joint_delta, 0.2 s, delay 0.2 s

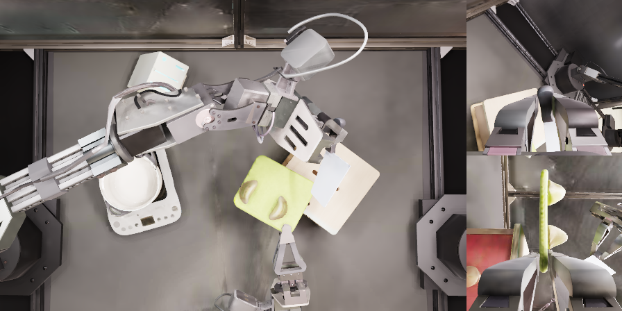R joints 26 35 17 -77 101 53, 44 -86 145, 99 15 1, -1 2 100, 8. L joints 26 27 -23 -37 38 -7, 208 -145 268, -7 -85 -53, -62 -38 69, 11. Camera 148 0 814, 4 1 -100, 0 -100 -1

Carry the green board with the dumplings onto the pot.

R459518465410428466492 L478492479627539310489
